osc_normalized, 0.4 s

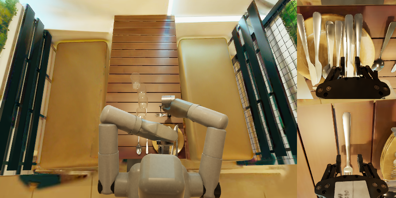R 449 -102 58, 0 -18 -98, -100 0 0, 33. L 225 -49 96, 0 1 -100, -4 100 1, 20. Camera 68 54 1231, 39 0 -92, 4 -100 1

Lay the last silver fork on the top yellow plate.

[0.000, 0.000, 0.000, 0.000, 0.000, 0.000, 0.08, 0.002, 0.001, 0.070, 0.000, 0.000, 0.000, 0.45]
